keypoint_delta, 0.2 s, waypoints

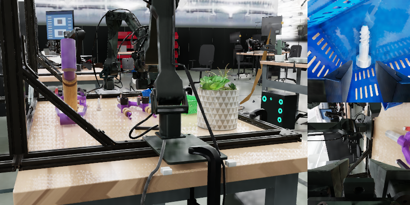R -75 92 1315, -37 23 90, 6 97 -22, 32. L 25 236 1497, 18 96 -19, 72 0 69, 28. Camera 269, 0 17 98, 100 0 0

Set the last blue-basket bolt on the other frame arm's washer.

R500500500499496501500505499 L499504500497500496503500503
